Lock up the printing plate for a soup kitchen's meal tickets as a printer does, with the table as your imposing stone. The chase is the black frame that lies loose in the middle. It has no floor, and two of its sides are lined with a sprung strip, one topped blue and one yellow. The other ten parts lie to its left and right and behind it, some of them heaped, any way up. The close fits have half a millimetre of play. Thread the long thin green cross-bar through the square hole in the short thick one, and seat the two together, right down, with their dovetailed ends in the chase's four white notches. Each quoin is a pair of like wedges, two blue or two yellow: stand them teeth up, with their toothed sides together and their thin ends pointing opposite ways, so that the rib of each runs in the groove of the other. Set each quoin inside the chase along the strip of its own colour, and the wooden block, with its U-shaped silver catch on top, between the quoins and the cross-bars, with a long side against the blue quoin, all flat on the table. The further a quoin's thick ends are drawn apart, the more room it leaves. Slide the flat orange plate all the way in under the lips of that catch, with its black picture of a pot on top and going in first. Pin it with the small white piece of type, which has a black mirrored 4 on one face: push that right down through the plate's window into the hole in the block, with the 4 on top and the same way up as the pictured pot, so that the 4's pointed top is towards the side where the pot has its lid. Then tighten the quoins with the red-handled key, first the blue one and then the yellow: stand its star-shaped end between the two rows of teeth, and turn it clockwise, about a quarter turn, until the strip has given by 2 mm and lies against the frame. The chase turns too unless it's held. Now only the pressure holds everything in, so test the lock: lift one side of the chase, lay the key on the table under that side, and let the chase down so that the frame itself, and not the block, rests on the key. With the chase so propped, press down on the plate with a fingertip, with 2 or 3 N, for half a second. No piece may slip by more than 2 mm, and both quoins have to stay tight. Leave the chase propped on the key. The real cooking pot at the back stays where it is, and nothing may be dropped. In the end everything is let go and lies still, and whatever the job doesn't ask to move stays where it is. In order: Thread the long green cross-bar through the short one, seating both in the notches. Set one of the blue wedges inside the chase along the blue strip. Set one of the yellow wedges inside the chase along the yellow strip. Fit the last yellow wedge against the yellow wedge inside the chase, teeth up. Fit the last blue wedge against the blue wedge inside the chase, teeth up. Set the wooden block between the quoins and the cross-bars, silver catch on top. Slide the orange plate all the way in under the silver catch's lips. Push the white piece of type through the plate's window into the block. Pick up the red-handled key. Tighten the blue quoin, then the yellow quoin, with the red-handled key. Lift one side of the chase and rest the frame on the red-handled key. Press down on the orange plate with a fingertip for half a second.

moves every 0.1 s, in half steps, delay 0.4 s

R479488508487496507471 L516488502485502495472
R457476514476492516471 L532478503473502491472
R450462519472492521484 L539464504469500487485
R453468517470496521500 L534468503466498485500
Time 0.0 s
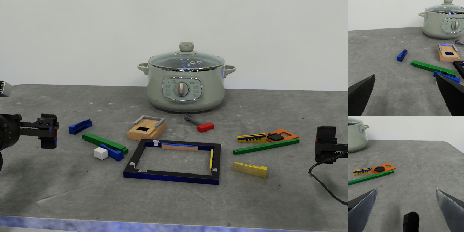C521 R580563390519524595598496482088 L433563413520523595598500479088

R451474515468494521500 L534472503462498486500
R449476513466494521500 L536474500462500486500
R447474513466492521500 L536474500462500486500
R447476513466492521500 L538476498462502486500
R447476511466492521500 L542476496462502486500
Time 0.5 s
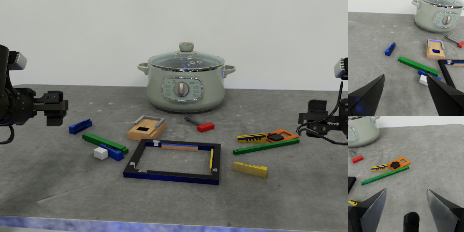C521 R569557394508544589599505489060 L442558413526542587597487477061

R445476511464492522500 L542474496462502486500
R464486504477494514500 L524486496475502490500
R470490501479494512500 L521488494477502492500
R468486503477494512500 L524486496477502492500
R465482508479494514500 L526480499479502490500
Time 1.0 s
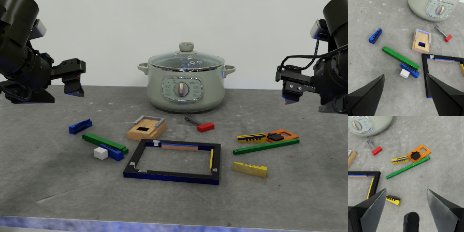C521 R557549399493566574598519493060 L451553414532563570594471483061

R478492502485496510500 L516490496485500493500
R482496500487498507500 L512492497487500495500
R482494502488498505500 L512492497488502497500
R482492504488498505500 L514490499487502495500
R484492502489498507500 L512492499490502497500
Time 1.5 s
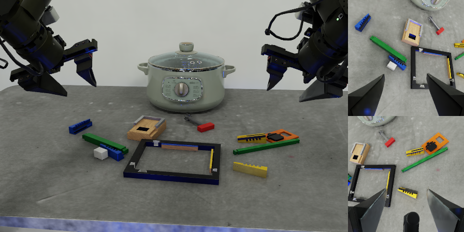C521 R550546401482576562596528494060 L457550413538573558592462488061

R486494501491498507500 L510492499490500497500
R486494501490498505500 L510490499490500497500
R486494501490498505500 L510490497490502497500
R490496501492498503500 L508494497494502497500
R494500499 L504498498
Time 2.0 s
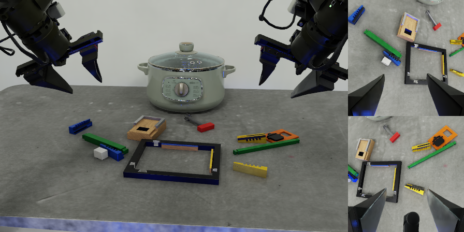C521 R546544402477580556595532493060 L460549412540576551591459491061

hold
hold
hold
hold
hold
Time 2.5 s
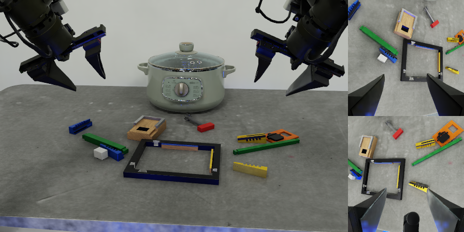C521 R544543402475582552594533493060 L462548412542578547590456492061

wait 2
R499518514498516496462 L498522516490486503467
R499538526493530493462 L495544533480474506467
R504550538493542489476 L492554541477466506481
R508552537493546487494 L490550543479462506500
R508548537495546486500 L490550545479462506500
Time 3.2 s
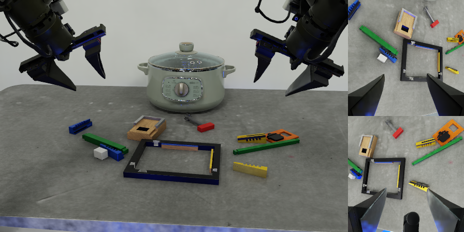C521 R543543403475582551594534491053 L462548412542579546590456494054

R508548537495546486500 L490552543477462506500
R508544539495546486500 L490554543477462506500
R510546537495546486500 L490554541477462508500
R510548535495546486500 L488554537475462509500
R509548531494544484500 L487556535475462509500
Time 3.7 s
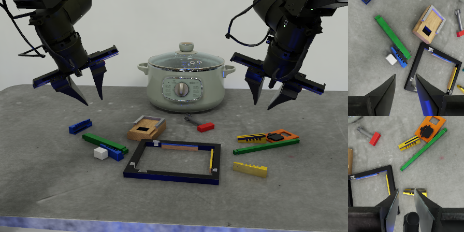C521 R543555409498588548590523462022 L460562421526589537589463525028

R511548529494544484500 L485556536475462509500
R513548529492546483500 L487556535475464509500
R513548527492544483500 L487554531475464509500
R512544521492538485500 L486550525475468509500
R513532513495530486500 L487538515481476508500
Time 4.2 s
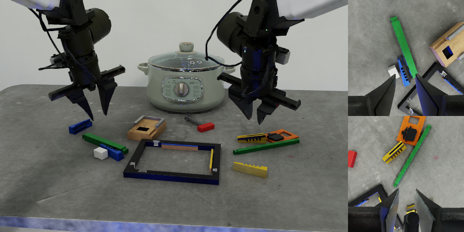C521 R542567418522589540574512433022 L457576430513596524579475556028

R515526511495526486500 L489526507487484507500
R515524509495524486500 L492520501491488507500
R515524507495520488500 L492516501490490505500
R515520505495516488500 L492516499492492505500
R515516505495514488500 L492514499492494505500
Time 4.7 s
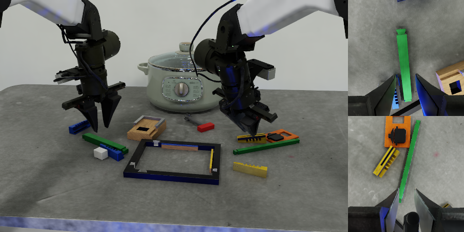C521 R542576424538589527552503415022 L455587437505599511564489576028

R516510498497510490500 L494510497494496505500
R516510498497510490500 L493508493494498505500
R516512500495510490500 L493506493
R516518502495512490500 L493506493
R516514498495510490500 L493508493
